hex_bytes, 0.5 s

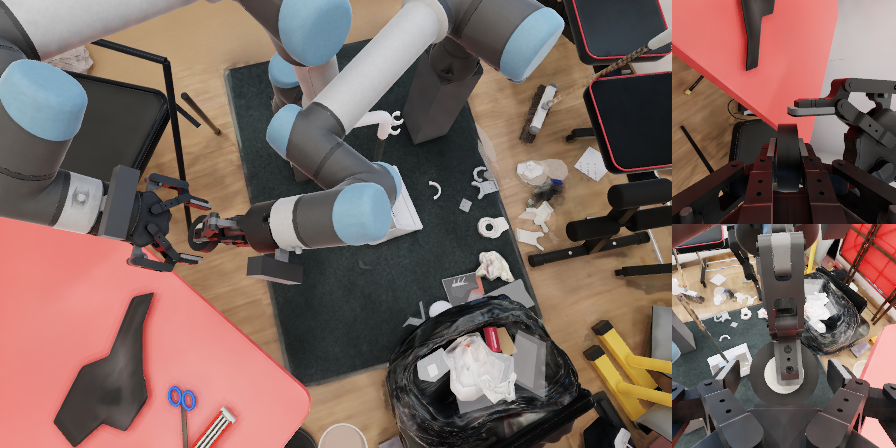R -218 650 129, 70 71 -8, -10 -2 -100, 77. L -204 654 123, -86 52 -1, -52 -85 6, 17. Camera 1583, 0 98 21, 100 0 0

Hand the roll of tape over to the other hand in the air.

81C8056437FC7317F61498008047FE800800800FFF
